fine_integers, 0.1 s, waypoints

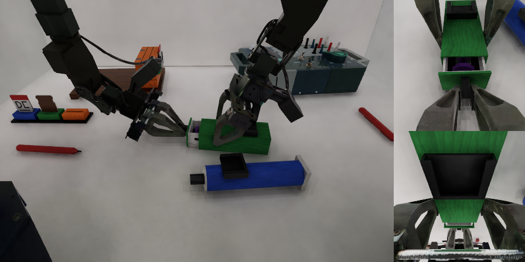R 283 -15 30, 6 42 -91, -99 14 0, 57. L 294 67 26, -11 -87 -48, -99 12 0, 9. Camera -111 29 324, 80 1 -60, 0 -100 -1
28263,-1481,3019,-18248,21022,4043,5736,29413,6659,2559,14528,-16413,8609,854

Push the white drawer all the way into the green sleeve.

28294,-1521,3021,-18264,21040,4087,4542,29255,5727,2562,14366,-16501,8640,0
